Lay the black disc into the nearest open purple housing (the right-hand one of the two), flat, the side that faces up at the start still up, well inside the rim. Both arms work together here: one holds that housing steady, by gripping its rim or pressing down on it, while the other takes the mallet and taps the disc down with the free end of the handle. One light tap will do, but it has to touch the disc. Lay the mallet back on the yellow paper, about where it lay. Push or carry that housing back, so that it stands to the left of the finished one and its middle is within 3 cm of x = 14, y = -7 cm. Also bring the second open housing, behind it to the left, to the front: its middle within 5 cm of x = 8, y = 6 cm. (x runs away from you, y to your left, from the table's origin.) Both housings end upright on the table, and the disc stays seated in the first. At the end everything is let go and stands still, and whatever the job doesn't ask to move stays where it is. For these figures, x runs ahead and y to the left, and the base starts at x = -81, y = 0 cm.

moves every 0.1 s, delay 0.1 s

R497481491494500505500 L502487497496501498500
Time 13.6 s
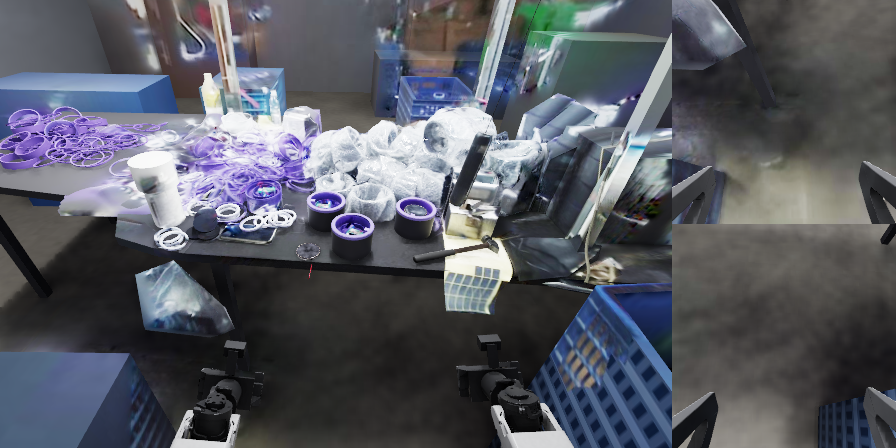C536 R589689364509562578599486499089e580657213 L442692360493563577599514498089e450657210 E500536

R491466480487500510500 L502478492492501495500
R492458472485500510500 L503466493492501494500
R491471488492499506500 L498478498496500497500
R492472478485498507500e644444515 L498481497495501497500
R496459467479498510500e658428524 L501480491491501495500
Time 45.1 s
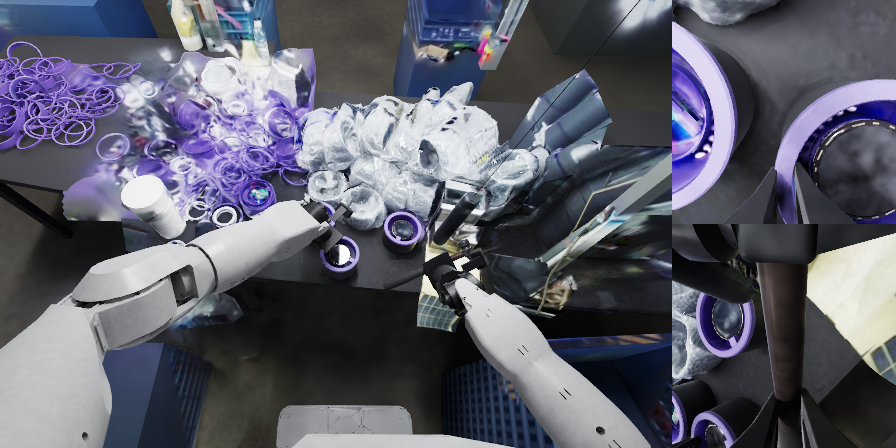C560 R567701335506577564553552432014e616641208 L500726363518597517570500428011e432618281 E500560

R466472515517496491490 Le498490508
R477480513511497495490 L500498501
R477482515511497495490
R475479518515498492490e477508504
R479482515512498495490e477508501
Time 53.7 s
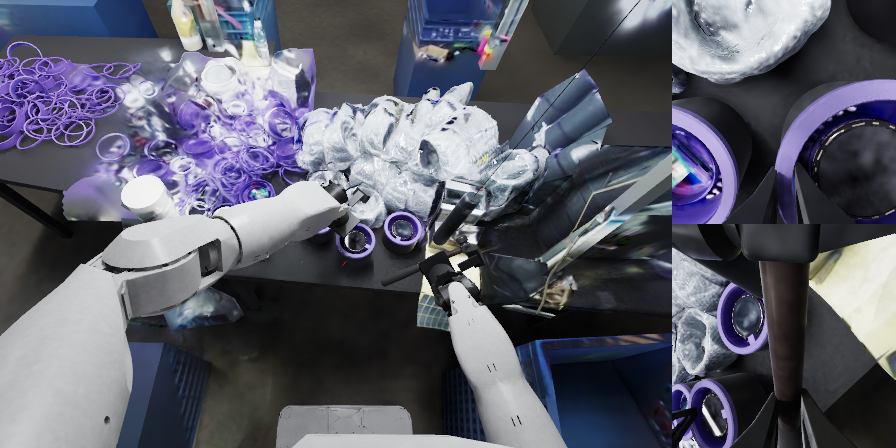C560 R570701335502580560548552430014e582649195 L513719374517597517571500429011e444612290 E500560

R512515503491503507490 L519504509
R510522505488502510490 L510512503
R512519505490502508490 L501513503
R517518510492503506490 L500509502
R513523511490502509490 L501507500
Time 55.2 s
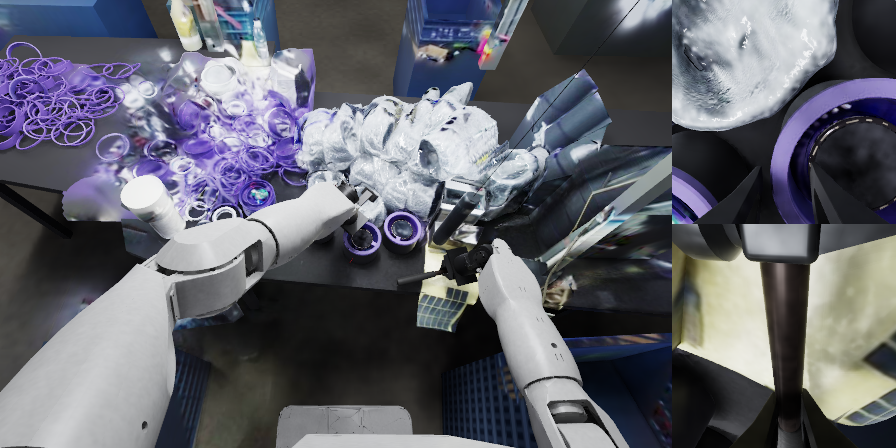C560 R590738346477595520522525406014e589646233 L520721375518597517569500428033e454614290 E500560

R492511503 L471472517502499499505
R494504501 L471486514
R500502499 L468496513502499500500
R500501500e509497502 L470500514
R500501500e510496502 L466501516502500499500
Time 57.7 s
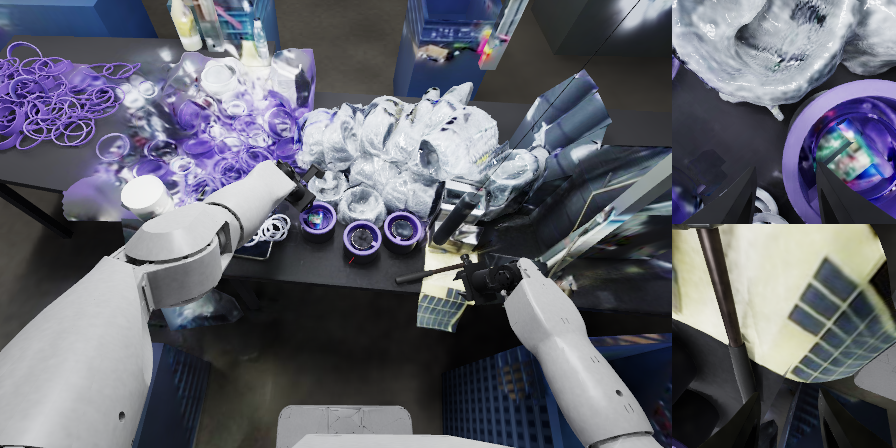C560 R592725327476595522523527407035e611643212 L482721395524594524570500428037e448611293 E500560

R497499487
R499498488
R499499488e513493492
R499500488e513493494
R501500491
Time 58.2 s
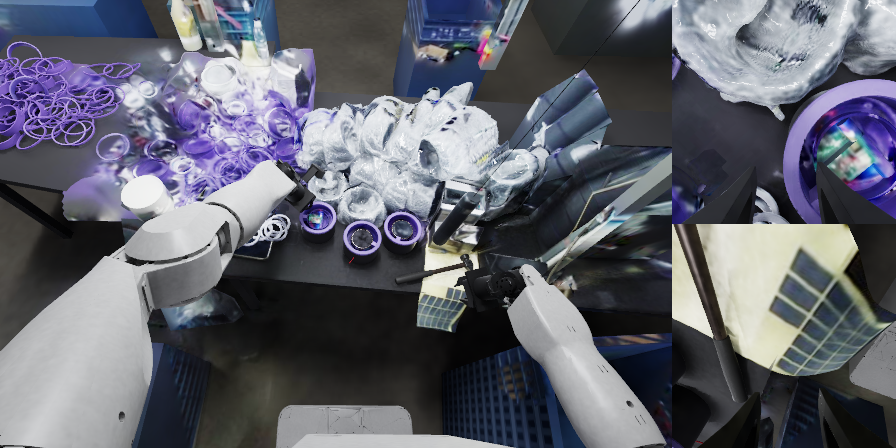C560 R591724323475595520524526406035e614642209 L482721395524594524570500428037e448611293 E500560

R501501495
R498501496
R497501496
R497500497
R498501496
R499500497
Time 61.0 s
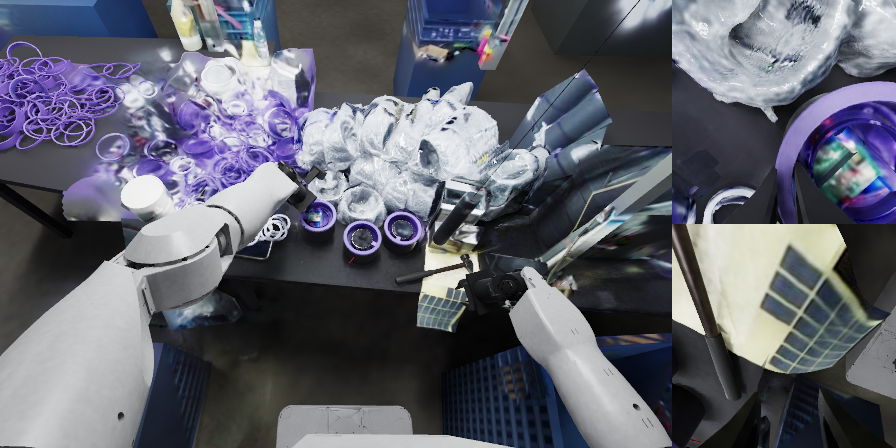C560 R591724322475595520524526406035e616641208 L482719393524594524571500429011e444612291 E500560

L501489473
L504497464
L503503470
L502505469
L505501467
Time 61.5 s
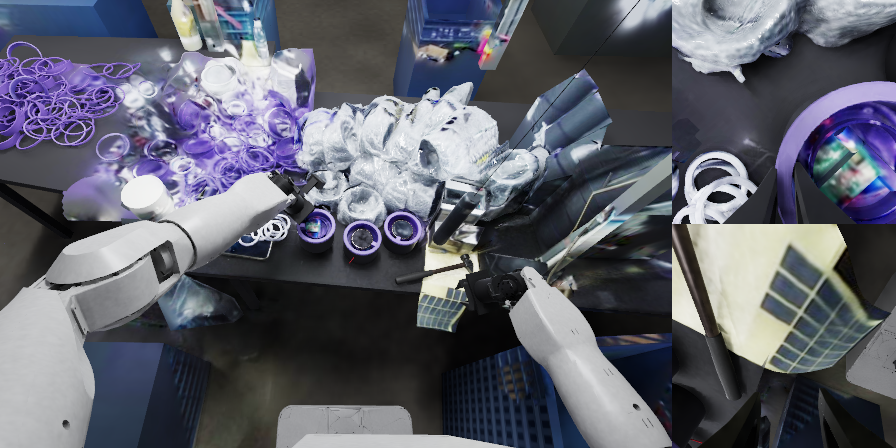C560 R591724322475595520524526406035e616641208 L481718380522594524571502429011e425612284 E500560

L506496476
L503501476
L502502478
L505501476
L505501483
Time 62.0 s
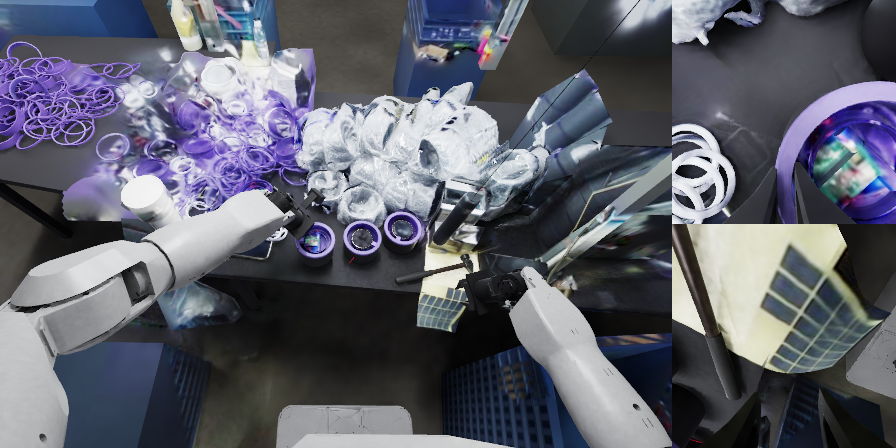C560 R591724322475595520524526406035e616641208 L482719369524594525570501429011e418614278 E500560

L503505492
L504507498
L505507500
L507507499
L507505498
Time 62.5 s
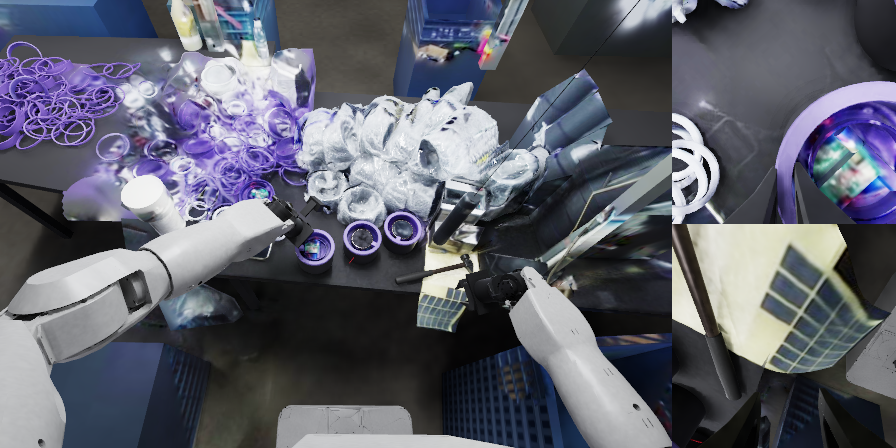C560 R591724322475595520524526406035e616641208 L482722367524594524571500429011e417615276 E500560

L507504498
L506505498
L506505500
L508504499e504499504
L507501499
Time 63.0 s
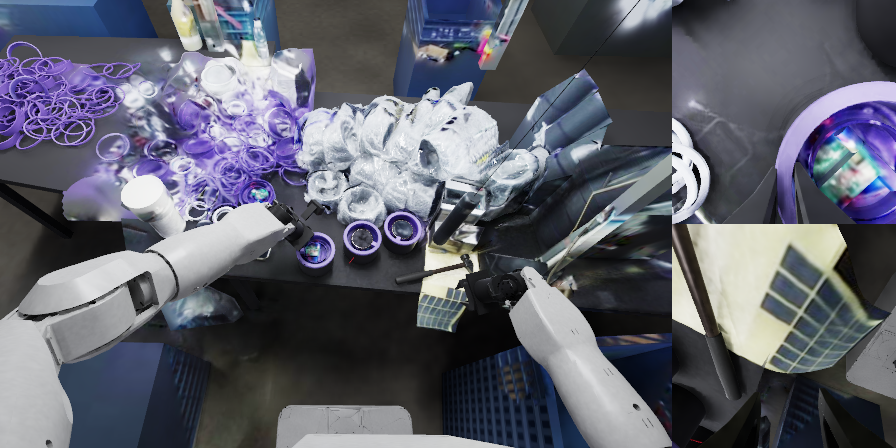C560 R591724322475595520524526406035e616641208 L482725366524594524570500429011e419616276 E500560

L506499500
L506499500
L506499500
L505500499
L503500500
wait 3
L501501500500500500525
L501501500500500500524
L502501499500500500519
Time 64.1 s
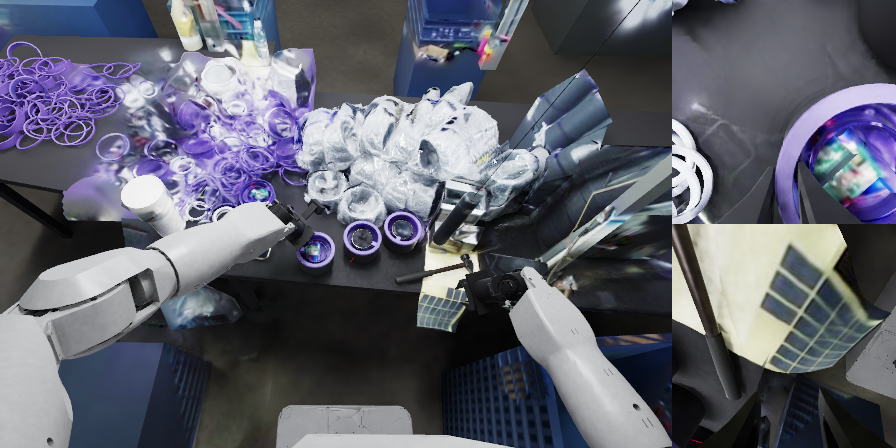C560 R591724322475595520524526406035e616641208 L483725367524594525570501429032e419615277 E500560

hold
L498502499
L498502499
L499501499
L499485499
L499469500
L485465491
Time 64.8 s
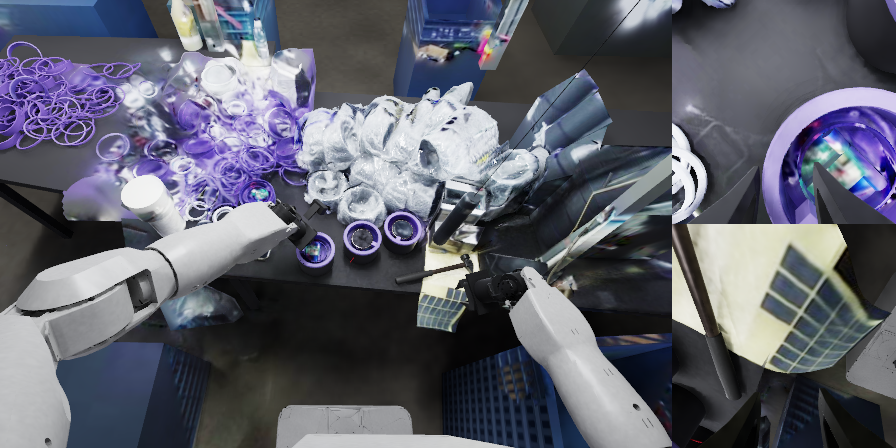C560 R591724322475595520524526406035e616641208 L485720364525594523570499429033e415614276 E500560

L470467486
L465481482
L470494483
L479501486
L489499488
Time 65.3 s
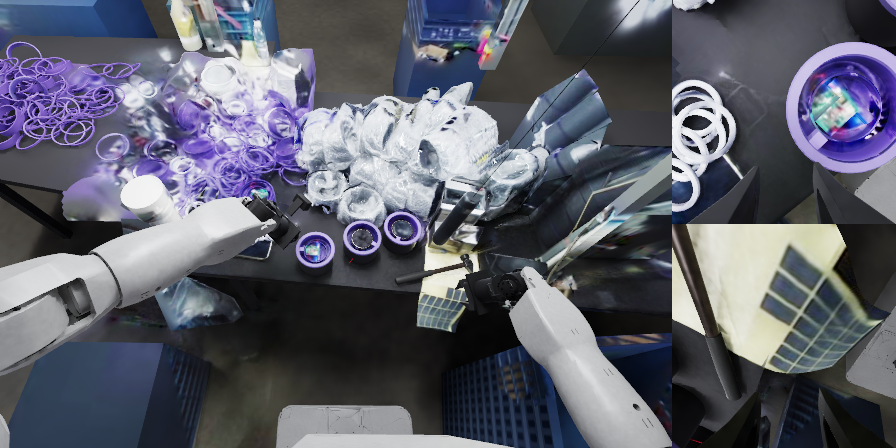C560 R591724322475595520524526406035e616641208 L472710359523594525571501429033e401608270 E500560

L494498491e490492499
L493499493e491491501
L491498497
L491494502
L493495500
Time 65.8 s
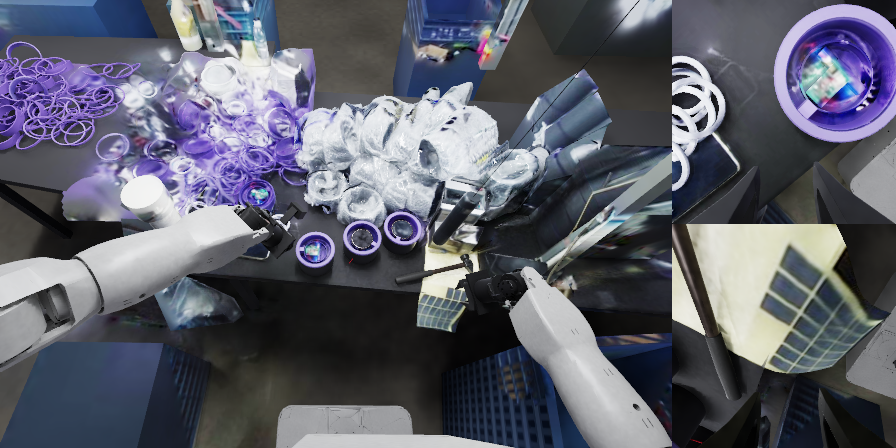C560 R591724322475595520524526406035e616641208 L470710355524594524570500429033e397605269 E500560

L493498497
L495500498
L497500499
Le499496503
Le499497504
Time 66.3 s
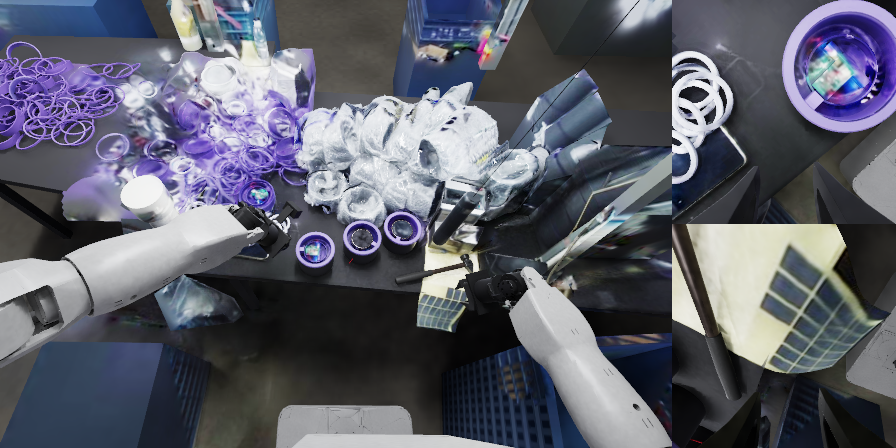C560 R591724322475595520524526406035e616641208 L469709353524594524571500429033e395604268 E500560

L499499503
L498498505
hold
L499502499
L499502499
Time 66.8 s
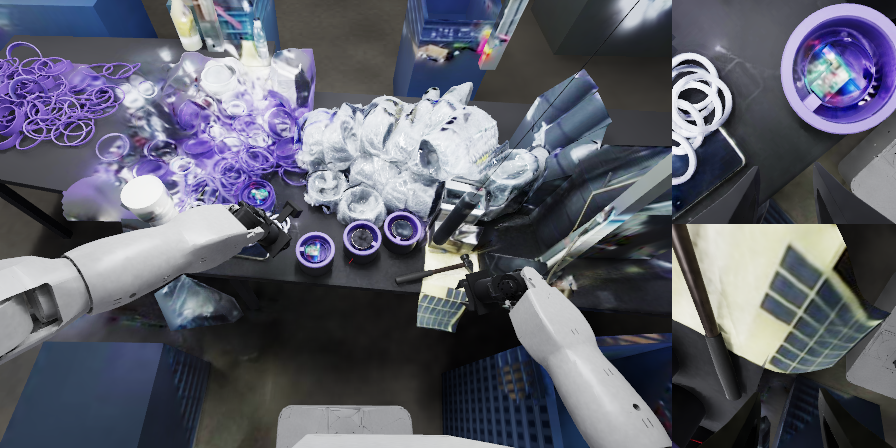C560 R591724322475595520524526406035e616641208 L468709354524594524571500429033e395603268 E500560

L499502500
hold
hold
hold
hold
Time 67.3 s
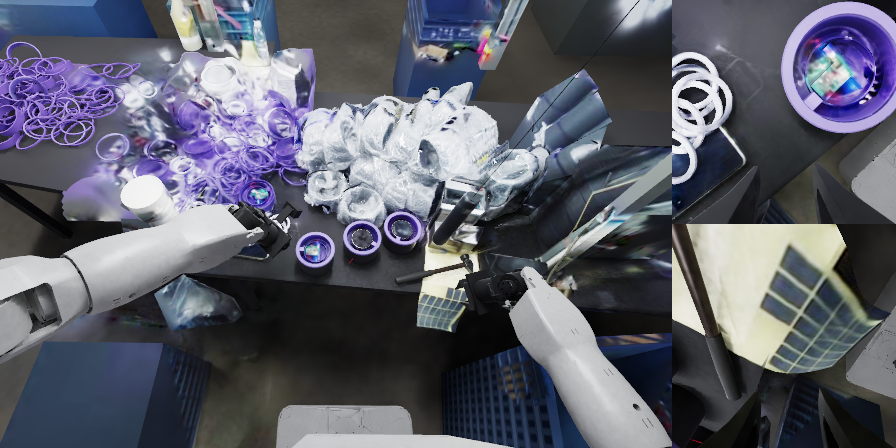C560 R591724322475595520524526406035e616641208 L468709354524594524571500429033e395603268 E500560

hold
hold
hold
hold
hold
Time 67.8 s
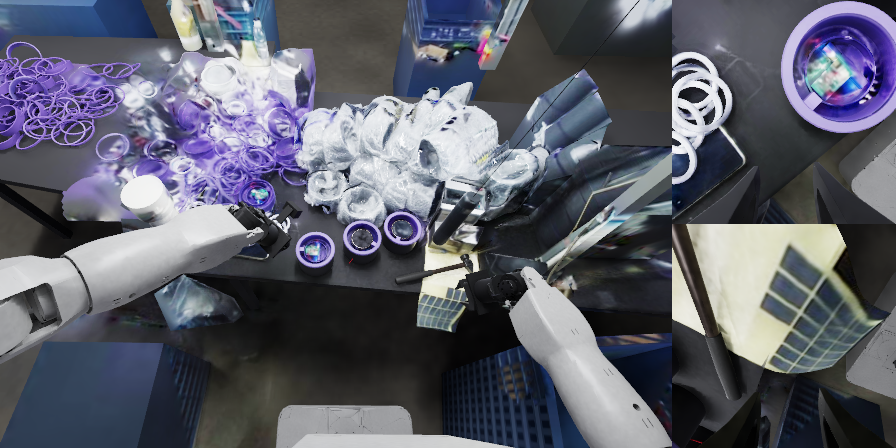C560 R591724322475595520524526406035e616641208 L468709354524594524571500429033e395603268 E500560

hold
hold
hold
hold
hold
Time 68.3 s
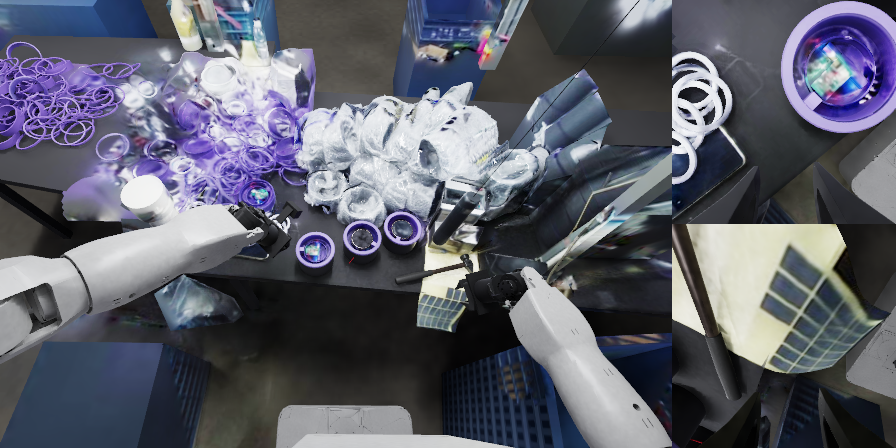C560 R591724322475595520524526406035e616641208 L468709354524594524571500429033e395603268 E500560

done
